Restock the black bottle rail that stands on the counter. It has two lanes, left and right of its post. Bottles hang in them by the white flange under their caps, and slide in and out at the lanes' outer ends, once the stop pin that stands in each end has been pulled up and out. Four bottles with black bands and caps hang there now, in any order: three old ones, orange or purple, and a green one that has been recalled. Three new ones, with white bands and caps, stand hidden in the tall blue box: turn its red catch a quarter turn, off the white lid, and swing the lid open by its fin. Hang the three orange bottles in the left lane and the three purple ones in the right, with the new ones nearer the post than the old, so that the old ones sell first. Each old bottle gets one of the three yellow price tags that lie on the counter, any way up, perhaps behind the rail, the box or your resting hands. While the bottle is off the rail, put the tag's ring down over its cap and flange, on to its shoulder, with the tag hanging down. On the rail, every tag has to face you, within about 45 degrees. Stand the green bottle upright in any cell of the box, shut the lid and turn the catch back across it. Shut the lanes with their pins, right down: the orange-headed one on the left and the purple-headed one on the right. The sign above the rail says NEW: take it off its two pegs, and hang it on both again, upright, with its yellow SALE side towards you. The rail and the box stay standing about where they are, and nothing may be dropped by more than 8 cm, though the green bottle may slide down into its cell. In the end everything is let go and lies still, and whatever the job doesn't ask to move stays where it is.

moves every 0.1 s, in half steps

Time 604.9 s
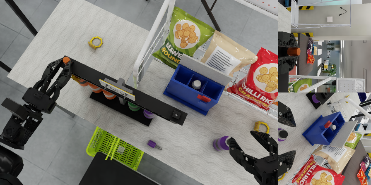C575 R575694271480571568596499529061e604619148 L444689328547500588588499453019e382665194

L500502500500500500523
L500502500500500500523
R476506499507506501500 L490484482500500500519
R454510498515512500500 L481466467500500500508
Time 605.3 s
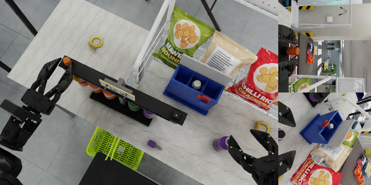C575 R574694272483567572597497525061e604620149 L443687325548500588588499452040e381662192

R411532490523516503500 L468452459492498497500
R388544493532518504500 L461446460484496494500e463410459
R366562492531516506500 L462448477470490491491e456400473
R366570496530516509500 L465458493457486490491
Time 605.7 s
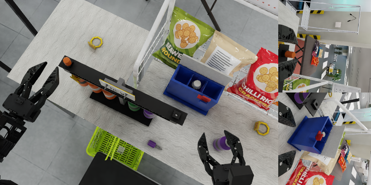C575 R554699274496546589599492509061e604631155 L435679320542514590590485460037e374647187

R367572504530514509500 L480460515457484490493
R373572508527514508500 L492474532457482492500
R373562519527512508500e422662581 L507486547460480493500
R374556525527512508500e394656562 L514494557462478497500
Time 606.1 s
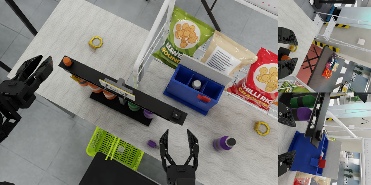C575 R529710278504524597600495497061e595660176 L432678327529543586594469484033e365640201

R389538530523514508500 L526506567462476497500
R396526531518512506500 L530518576460472498500
R427510527512510503500 L544530577460470498500
R451504519505506502500e443542505 L550540577461470499500
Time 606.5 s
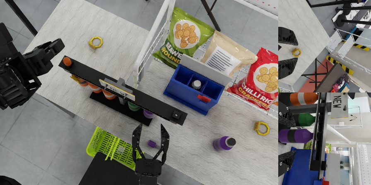C575 R511714284510512599599499490061e577678185 L438683342511567573592466518033e363637241

R481500510e473522488 L553546562465474504500
R494502502 L547544554471474508500
L548552542475474513500
L553556538478472516500
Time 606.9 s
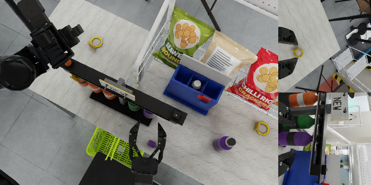C575 R509714285512512599599500488061e574680183 L447693353493581558586476545033e380613279

L559560516482474519500e670432619
L565556505489476520500e658490589
Re495506487 L551542493494486516500
Re494506485 L538530486498492510500
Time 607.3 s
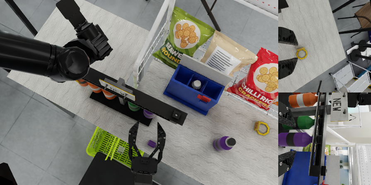C575 R509714285511512599599500489061e573681183 L457702354475583550580489559033e407607296

L517514493500494504500
L509506496e506512504
Le493510499
hold
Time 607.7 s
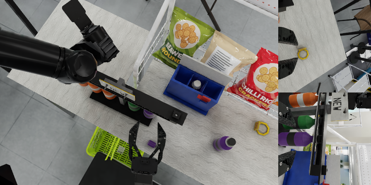C575 R509714285511512599599500488061e573681182 L459704353473583549579490560033e411609297

hold
hold
hold
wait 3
R503502518
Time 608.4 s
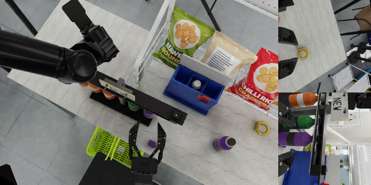C575 R509715285511512599599500489061e573681182 L459704353473583549579490560033e411609297

R507504536
R509504553
R510504559
R508502549
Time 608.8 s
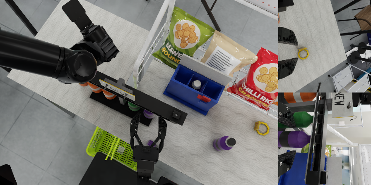C575 R510716294511513599599500489061e571681186 L459704353473583549579490560033e411609297

R507500536
R503500518502500499475e492504501
R501498508502500499475e494504496
R500502500500502500480
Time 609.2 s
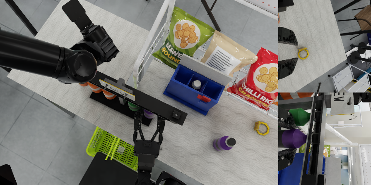C575 R511716298511511599599499489046e570682187 L459704353473583549579490560033e411609297

R500500500498502501491
R500500500498500501491
R498500501501500502491
hold
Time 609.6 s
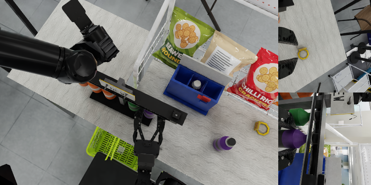C575 R511716298512512599599500488046e570682187 L459704353473583549579490560033e411609297

hold
hold
hold
R521498489
R544496477
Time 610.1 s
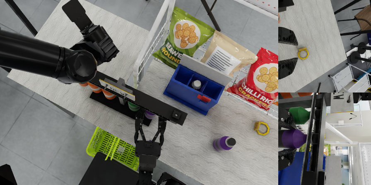C575 R514716296512512599599500488046e572681185 L459704353473583549579490560033e411609297

R568498467
R575498462
R579498462
R577498461
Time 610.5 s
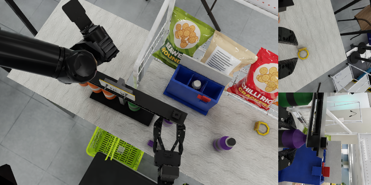C575 R529716289512512599599500488046e582675176 L459704353473583549579490560033e411609297

R579496460e540466440
R579496460e534464438
R575492446500508500490
R568486434502512499490
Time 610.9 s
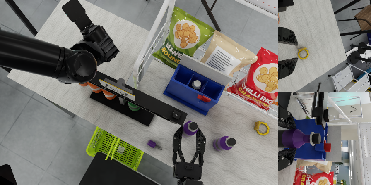C575 R545715279515512598599500485046e589667165 L459704353473583549579490560033e411609297

R556478411502520499490
R555474394500526500490
R553472395499528503490
R565474403499530503490
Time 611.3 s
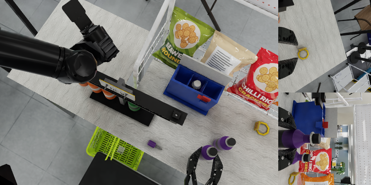C575 R558710258535512593594499465046e592661154 L459704353473583549579490560033e411609297

R586488426501524502490e505466446
R605504445500520500490e506464454
R626518464501514497490
R630528477501508497490
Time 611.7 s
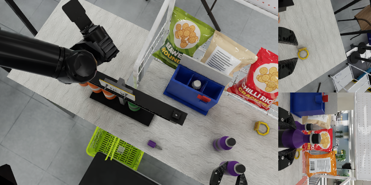C575 R579713248545513588589500454046e593654147 L459704353473583549579490560033e411609297

R614528486501506497490
R593522493
R558522499
R539524499
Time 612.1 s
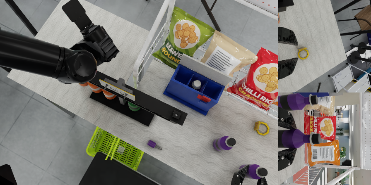C575 R595719245547513587588500452046e594653147 L459704353473583549579490560033e411609297

R512526503
R505526502
R501514502
hold
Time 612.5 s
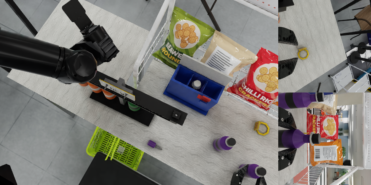C575 R596723246547512587588500452046e592656148 L459704353473583549579490560033e411609297

hold
hold
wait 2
R501500502500500500523
R500500500500500500523
